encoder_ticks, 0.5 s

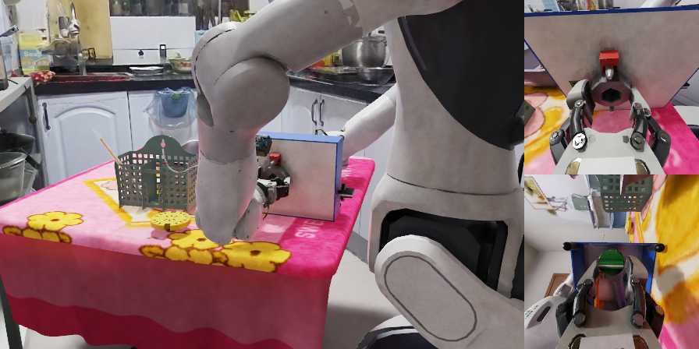R joints -45 -46 -2 -62 71 -41 45, 447 -90 92, 32 95 1, 1 1 -100, 43. L joints 38 -60 26 -67 42 -14 56, 370 11 89, 19 -98 0, -98 -19 0, 61. Camera -159 890 395, 52 -81 -28, -84 -54 0
1540,1528,2031,1340,2857,1578,2565,43,2478,1369,2340,1284,2525,1891,2687,61

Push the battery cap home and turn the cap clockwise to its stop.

1514,1520,2073,1323,2814,1600,2544,0,2478,1369,2340,1284,2525,1891,2687,20
